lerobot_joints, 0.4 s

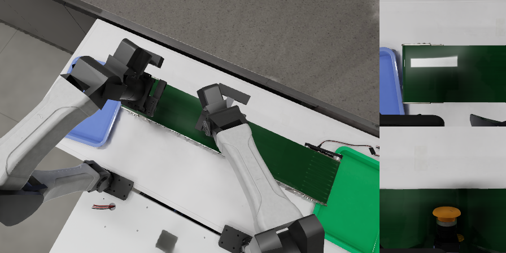R joints 42 110 85 -52 13 43, 292 -24 84, 32 -3 -95, -5 -100 1, 73. L joints -13 82 75 -64 -4 -10, 265 209 171, 33 -2 -94, -4 -100 0, 74. Camera 144 -12 755, 20 11 -97, 40 -92 -2
{"right_j1.pos": 41.6, "right_j2.pos": 109.9, "right_j3.pos": 85.2, "right_j4.pos": -52.4, "right_j5.pos": 13.2, "right_j6.pos": 42.7, "right_grip.pos": 99, "left_j1.pos": -13.4, "left_j2.pos": 81.6, "left_j3.pos": 75.3, "left_j4.pos": -64.3, "left_j5.pos": -3.6, "left_j6.pos": -10.3, "left_grip.pos": 100}

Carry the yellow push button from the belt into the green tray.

{"right_j1.pos": 41.4, "right_j2.pos": 109.9, "right_j3.pos": 85.0, "right_j4.pos": -52.1, "right_j5.pos": 13.5, "right_j6.pos": 42.0, "right_grip.pos": 0, "left_j1.pos": -13.4, "left_j2.pos": 81.6, "left_j3.pos": 75.3, "left_j4.pos": -64.3, "left_j5.pos": -3.6, "left_j6.pos": -10.3, "left_grip.pos": 100}
